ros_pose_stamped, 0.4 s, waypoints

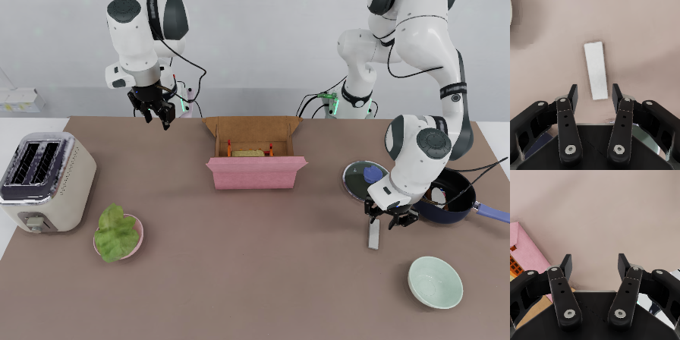R 385 -311 201, 0 -2 -100, -45 -90 1, 60. L 637 343 67, 3 2 -100, -39 -92 -3, 48. Camera 1052 -32 900, -58 1 -81, 0 100 2
right_pose: {position: {x: 0.3851, y: -0.3107, z: 0.2008}, orientation: {x: 0.973, y: -0.229, z: 0.004, w: 0.008}}
right_gripper: {position: 0.0601}
left_pose: {position: {x: 0.6368, y: 0.3433, z: 0.0666}, orientation: {x: -0.980, y: 0.198, z: -0.013, w: 0.014}}
left_gripper: {position: 0.0481}

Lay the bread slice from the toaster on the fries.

right_pose: {position: {x: 0.3852, y: -0.3085, z: 0.2046}, orientation: {x: 0.975, y: -0.223, z: 0.001, w: 0.004}}
right_gripper: {position: 0.0605}
left_pose: {position: {x: 0.6443, y: 0.3386, z: 0.0551}, orientation: {x: -0.991, y: 0.135, z: 0.001, w: 0.000}}
left_gripper: {position: 0.0479}
